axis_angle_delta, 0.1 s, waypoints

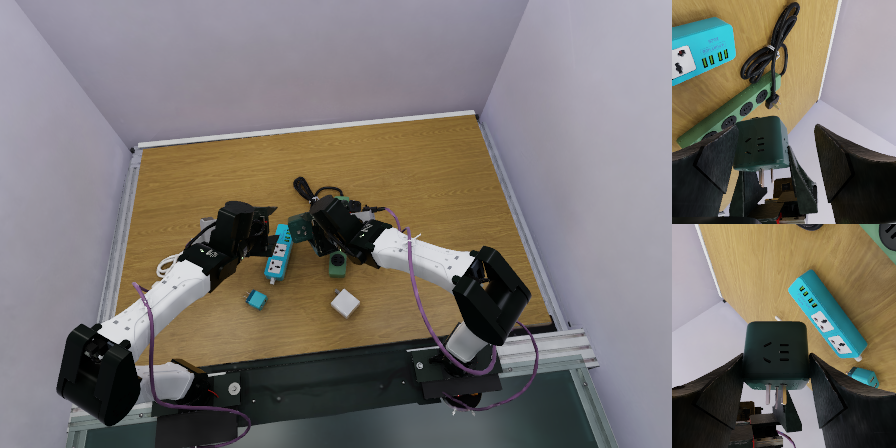R 332 3 153, 66 28 -70, -69 -14 -71, 57. L 345 95 168, 73 -19 -66, 66 -8 75, 69. Camera -129 -28 998, 48 -3 -88, -11 -99 -2

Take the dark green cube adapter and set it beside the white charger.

right position: -9.2 1.9 -4.9; rotation: -0.26 0.85 0.46 26.4; gripper: 1.6
left position: -7.7 5.0 -4.1; rotation: 0.31 0.85 -0.42 25.8; gripper: 6.9
